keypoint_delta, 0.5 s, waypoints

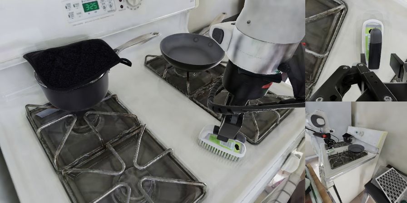R 163 340 277, 0 100 -1, -40 -1 -92, 44. Camera 420, 2 69 72, 100 -3 0

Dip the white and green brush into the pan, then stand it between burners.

R505521501502500505498501497
